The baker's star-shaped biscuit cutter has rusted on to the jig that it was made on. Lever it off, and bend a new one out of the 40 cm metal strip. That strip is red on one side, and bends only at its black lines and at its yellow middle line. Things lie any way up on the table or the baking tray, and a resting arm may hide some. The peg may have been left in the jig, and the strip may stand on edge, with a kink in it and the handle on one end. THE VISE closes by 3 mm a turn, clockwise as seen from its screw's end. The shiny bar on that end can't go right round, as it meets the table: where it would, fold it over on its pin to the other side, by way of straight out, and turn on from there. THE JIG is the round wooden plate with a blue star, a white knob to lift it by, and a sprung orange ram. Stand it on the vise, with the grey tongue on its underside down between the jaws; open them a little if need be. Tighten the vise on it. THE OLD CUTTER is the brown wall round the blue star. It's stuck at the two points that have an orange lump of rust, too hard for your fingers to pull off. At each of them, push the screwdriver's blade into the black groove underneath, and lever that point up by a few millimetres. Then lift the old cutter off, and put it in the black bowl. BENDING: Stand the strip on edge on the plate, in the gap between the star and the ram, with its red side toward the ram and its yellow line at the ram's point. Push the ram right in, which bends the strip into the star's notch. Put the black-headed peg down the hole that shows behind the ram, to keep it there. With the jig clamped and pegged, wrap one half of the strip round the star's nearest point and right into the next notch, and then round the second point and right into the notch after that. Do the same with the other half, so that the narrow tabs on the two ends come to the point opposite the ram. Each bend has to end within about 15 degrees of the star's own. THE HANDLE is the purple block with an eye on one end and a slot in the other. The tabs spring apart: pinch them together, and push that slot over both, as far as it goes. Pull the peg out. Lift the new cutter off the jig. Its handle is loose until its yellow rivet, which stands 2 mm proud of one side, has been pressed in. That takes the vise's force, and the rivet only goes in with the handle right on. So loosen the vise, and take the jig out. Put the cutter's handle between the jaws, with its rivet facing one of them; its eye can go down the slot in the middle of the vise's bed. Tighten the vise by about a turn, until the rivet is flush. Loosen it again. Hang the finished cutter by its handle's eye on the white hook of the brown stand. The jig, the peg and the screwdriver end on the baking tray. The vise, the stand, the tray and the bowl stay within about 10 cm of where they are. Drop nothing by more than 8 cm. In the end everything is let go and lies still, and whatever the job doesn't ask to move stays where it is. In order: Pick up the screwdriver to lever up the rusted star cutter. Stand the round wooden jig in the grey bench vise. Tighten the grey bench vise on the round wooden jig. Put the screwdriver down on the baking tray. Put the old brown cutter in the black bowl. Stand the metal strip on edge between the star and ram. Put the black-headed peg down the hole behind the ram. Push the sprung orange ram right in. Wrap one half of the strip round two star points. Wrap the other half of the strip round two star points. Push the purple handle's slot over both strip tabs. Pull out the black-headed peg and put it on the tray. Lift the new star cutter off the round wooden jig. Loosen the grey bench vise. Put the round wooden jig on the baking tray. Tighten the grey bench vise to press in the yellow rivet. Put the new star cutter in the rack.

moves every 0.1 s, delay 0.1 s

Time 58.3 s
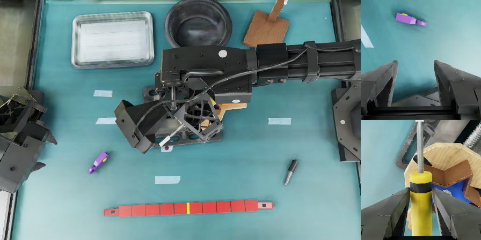C576 R505634289513599495433513573022 L435626268524596488458499409040

R502488507489458506490
R503488507489458507490
R503488507489457507490
R502489507489457508490
R502490507490458509490
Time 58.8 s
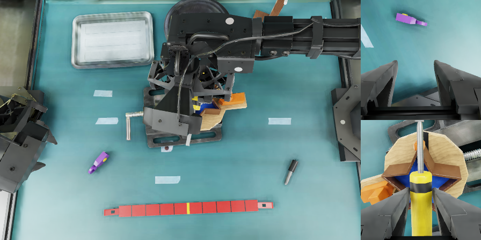C576 R507633297512599488403514518022 L435626268524596488458499409040

R502489505491462509490
R501489503492466508490
R500489498494475507490
R500490495495483505490
R499490491497491504490
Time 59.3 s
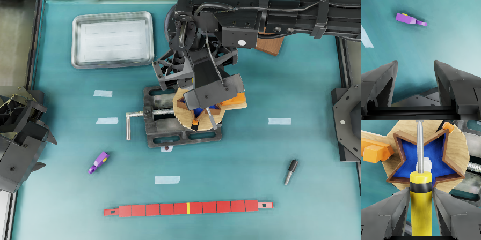C576 R508633303510598483406503466022 L435626268524596488458499409040

R499491489498496502490
R499491488498498502490
R499491488
R498491488
R499491488
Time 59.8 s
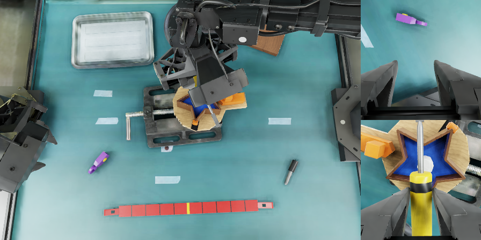C576 R508633304509598482408502462022 L435626268524596488458499409040

R499492489
R499495492
R499498493
R499499496
R499499498
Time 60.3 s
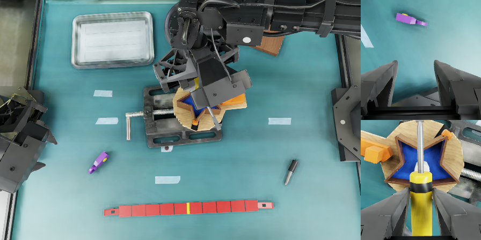C576 R508631302508598481408500461022 L435626268524596488458499409040

hold
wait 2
R491497519504500502490
R483496538508500503490
R476497552511501505490
R476502561511502504490
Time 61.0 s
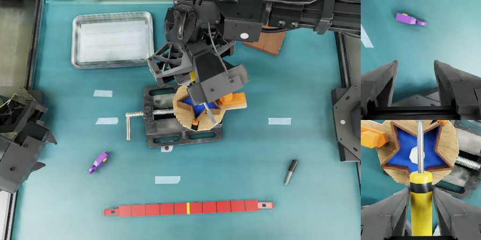C576 R503628309504599488409499460022 L435626268524596488458499409040

R476501562511502504490
R476501561512501504490
R478504556510501503490
R480508552509501503490
R487521537504501500490
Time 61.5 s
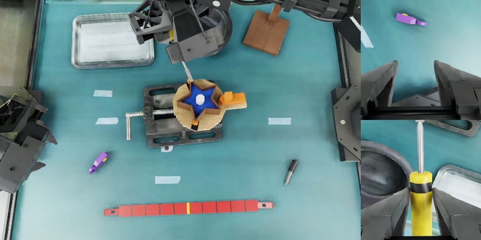C576 R494627330497600503408498460022 L435626268524596488458499409040

R494533525499501498490
R498541515495501497490
R499543509493500497490
R501537505492500496490
R504531502491501494490
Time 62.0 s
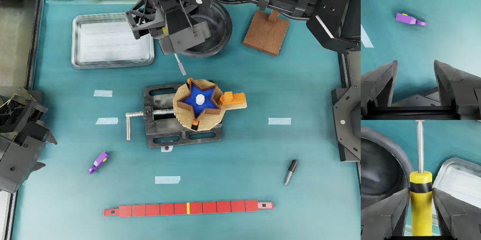C576 R491638336499600499408498460022 L435626268524596488458499409040

R505525501491501494490
R504520501491501495490
R504517502493501497490
R504515501496501498490
R503510502
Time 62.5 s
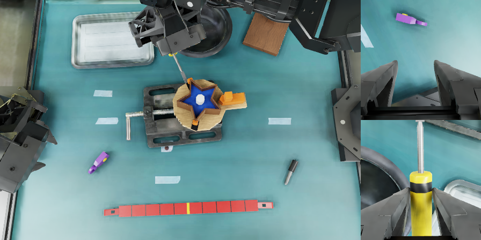C576 R492646334504599486408499460022 L435626268524596488458499409040

R503509503
R503508504
R503508504
R504508505
R503506504
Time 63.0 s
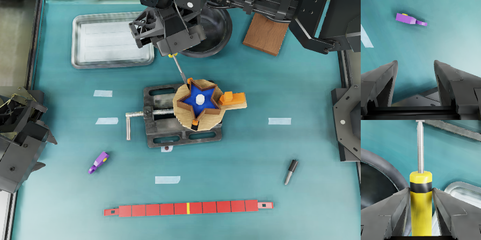C576 R492647334504599486408498461022 L435626268524596488458499409040

R502504503
R501502502
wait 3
R501502501
hold
R501502500500499500490
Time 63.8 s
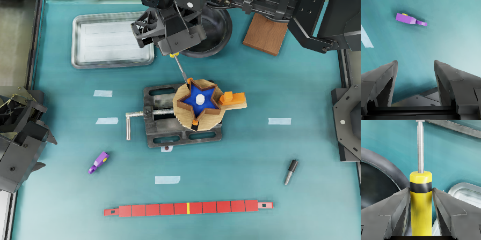C576 R493649335505599485408499461022 L435626268524596488458499409040

R501502500
R501502498
R502500496
R502499493
R503496491
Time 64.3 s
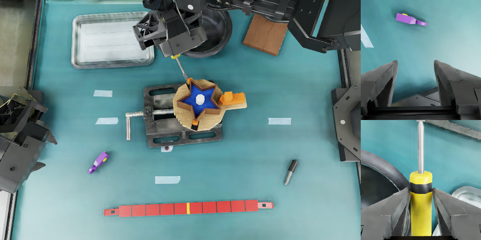C576 R494651335507599485408500461022 L435626268524596488458499409040

R502491490
R501491489
R501492490
R499491492
R499492495
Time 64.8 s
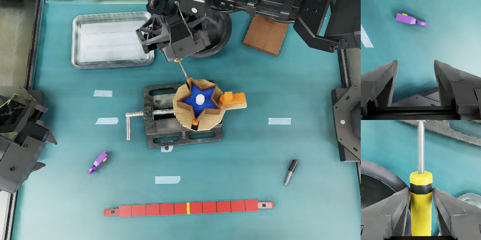C576 R495652333506599484408500461022 L435626268524596488458499409040

R498491495
R498491495
R498491495
R498492495
R498493497
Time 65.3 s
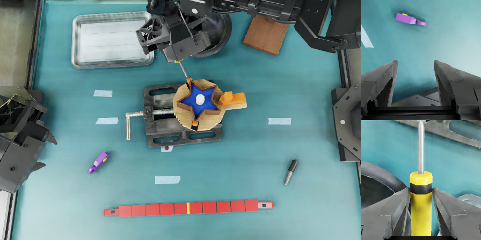C576 R495651332506599485408500461022 L435626268524596488458499409040

R498495497
R498496497
R498496497
R499498498
R499498499
